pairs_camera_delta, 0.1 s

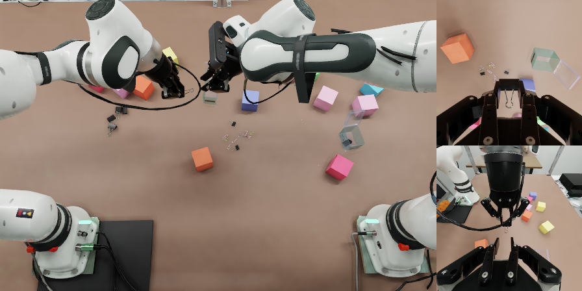R -38 -185 876, -63 30 71, -5 -94 35, 33. L -117 -169 910, 35 31 88, -5 -93 35, 29. Camera 1036, -1 -35 -94

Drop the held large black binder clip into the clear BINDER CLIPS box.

R: position x=-1 y=+0 z=+1 rotation rx=+0.0 ry=-0.1 rz=+0.1 grip=-1 | L: position x=+0 y=+0 z=+0 rotation rx=+0.0 ry=-0.1 rz=+0.0 grip=-28
